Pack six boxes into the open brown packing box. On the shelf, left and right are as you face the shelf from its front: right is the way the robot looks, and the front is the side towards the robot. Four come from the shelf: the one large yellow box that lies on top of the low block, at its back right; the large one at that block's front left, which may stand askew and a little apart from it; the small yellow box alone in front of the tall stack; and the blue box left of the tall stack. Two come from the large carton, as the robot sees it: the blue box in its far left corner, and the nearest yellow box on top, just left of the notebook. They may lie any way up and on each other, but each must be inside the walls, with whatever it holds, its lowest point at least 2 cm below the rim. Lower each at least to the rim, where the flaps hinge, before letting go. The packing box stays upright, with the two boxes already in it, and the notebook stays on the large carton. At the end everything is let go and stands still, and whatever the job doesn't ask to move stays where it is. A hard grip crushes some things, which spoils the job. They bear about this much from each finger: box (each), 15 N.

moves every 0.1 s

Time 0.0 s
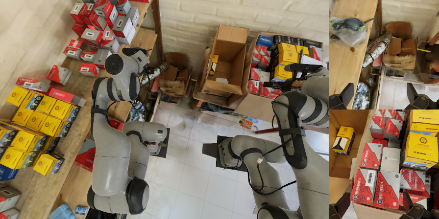C575 R637668326507587548599500486089e596624181 L456666354507587548599500486089e451624203

R503501511498495499487 L492488495500497500500
R505503523496490498487 L484476491499494500500
R508503534494486497488 L477465486499491499500
R510503543493484497500 L472457483499489499500
R512502547492483497500 L471454481499489499500
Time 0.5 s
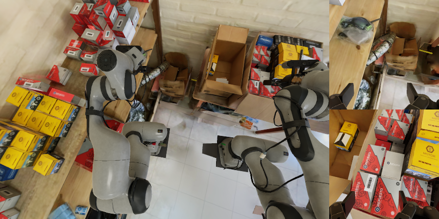C575 R638670332504589545600497498076e601617187 L451658352504588547600499493089e453624202

R513502549492483497500 L471454480500489500500
R514502549492483497500 L472455479500488500500
R514501548492482496500 L472456479499488500500
R514501547493482496500 L471457478499488500500
R514500546493483495500 L470456479499488501500
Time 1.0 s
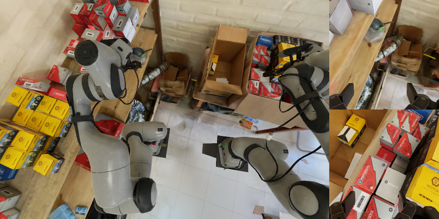C575 R641672347498593537598494519076e610604206 L442643346499588547600498505089e458624202

R513501545492483495500 L469457480499488501500
R513501544492483496500 L469458481498488500500
R513501543492483496500 L465462481498488500500
R513501544492482496500 L462465481497488500500
R511500543492483497500 L460468482497487500500
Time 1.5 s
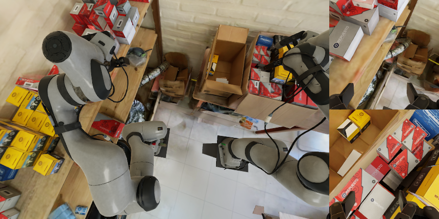C575 R645673361497596529591491540076e615598226 L431629338494588546598497518089e461624203

R510500544492483497500 L457474480497487500500
R509500545492483498500 L455479479497487500500
R508500545492483499500 L454483478497488500500
R507501546492483499500 L455486474497488500500
R508501546492483499500 L456489472497488500500
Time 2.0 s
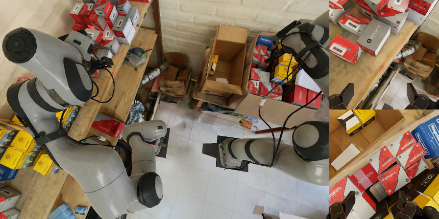C575 R649675374497598519581491558076e616597247 L416623330489589544595496532089e464622205

R507501546493483499500 L457490470497488500500
R507500547493483499500 L459492467497488500500
R507500547493483498500 L460493465496489500500
R508500546493483498500 L462494464496489501500
R508501546493483499500 L464495462497489501500
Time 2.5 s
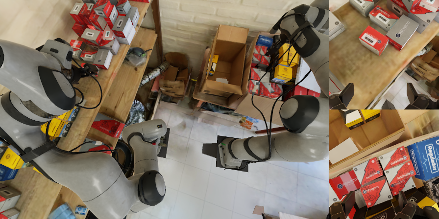C575 R652676388498600509566494575076e616601268 L402621318484590540589495545089e466622205

R509501546493483499500 L465496460497489501500
R510502546493483499500 L467497458497489501500
R512505547494486499500 L470497455497490501500
R512508549495488500500 L473497453497490501500
R511510549496490500500 L475497452498491501500
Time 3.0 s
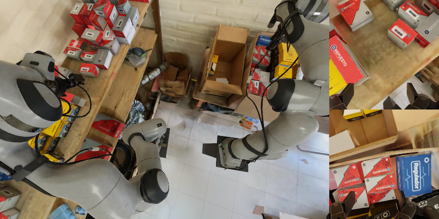C575 R656679402501600501552499585076e617612288 L390621304480591535582496557089e470622205

R512514550498493501500 L478497450498491501492
R512517551499496502500 L480498448498491501492
R513518550500498502500 L482498447498492501493
R509512538500498502500 L484497446499492501500
R505506526501498502500 L486497446499492501500
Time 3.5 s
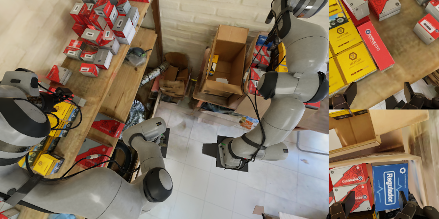C575 R661686417502600498549500587076e622628304 L382620287477592531573496568082e474624205

R500500515501498502500 L487496447499492501500
R497495507502498503500 L488496447498492501500
R495492503501498503500 L488496447498492501500
R495493502501498504500 L488496447498492501500
R497495501501499503500 L488496447498492501500
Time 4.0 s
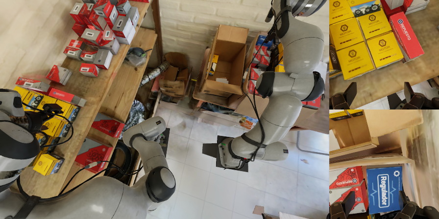C575 R661685419501600499548500588076e623632307 L376619269474593526564496577082e477625205

R499499502 L488496447498492501500
R500503502 L488496448498492501500
R500504501 L488496448498492501500
R499503501 L488496448498492501500
L488496448497492501500
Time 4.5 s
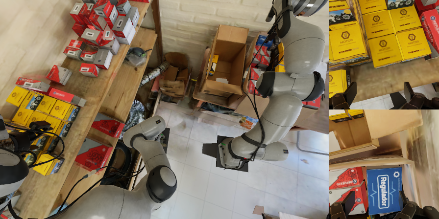C575 R660686419499600499548501588076e624633307 L371618251471593522553496585082e479625205

L488496448497492500500
L487496448497491500500
L486496449496491500500
L483496450496491499500
L480496451495491499500
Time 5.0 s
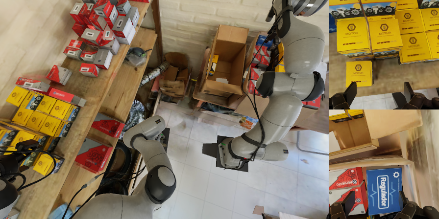C575 R660685419500600500548500588076e624633307 L366618233468593519542496591082e479626205

L477496452495490499500
L472498456496493499500
L468498459498496501500
L464498462500498502500
L459499467501500503500
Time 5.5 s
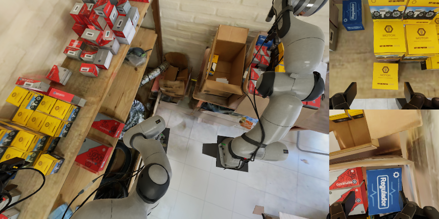C575 R660685420500600500548500588076e624633307 L356620218467593516534496594082e475623206

L456500471502501503500
L454501474502501503500
L452503478502501503500
L451504480502501503500
L452504482501501503500
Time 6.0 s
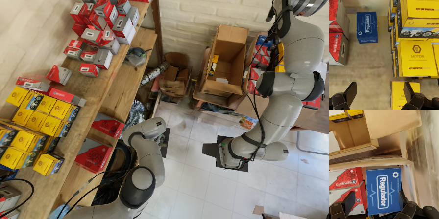C575 R660685420500600500548500588076e624633307 L340623210465591522534490594082e464623204

L452506486
L451507489
L452508492498501502500
L451509494497501501500
L452510496497501501500
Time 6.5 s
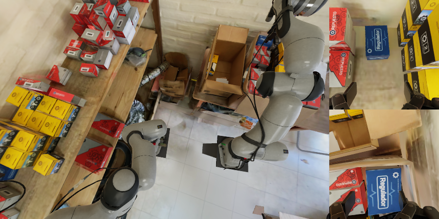C575 R660685420500600500548500588076e624633307 L322629207464590524534489593082e451623204

L455510497497501501500
L466505497497501502500
L475507498497501502500
L483508498497501502500
L487510498497501502500
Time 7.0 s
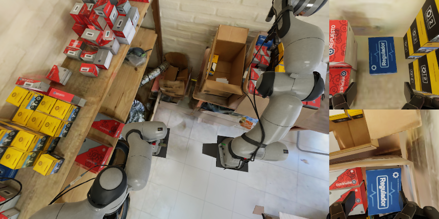C575 R660685420500600500548500588076e624633308 L311634208464590524534489593082e443624205

L488511499497501502500
L489511501497501501500
L490510503497502501500
L490509503498502501500
L490508503498501502500
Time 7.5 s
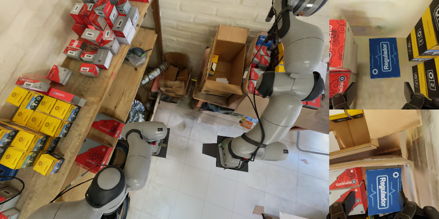C575 R661686420500600500548500588076e624633307 L309638208464591523534490594082e441624205

L491508502498501502500
L492508502498501502500
L494506502
L495503502
L496501501
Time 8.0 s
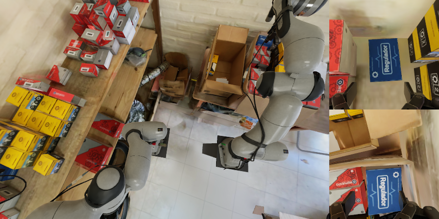C575 R660685419500600500548500588076e624632307 L307640209464591522534490594082e441624205

L496501501
L496501501
L496501501
L497500502
L498500502
L499499502
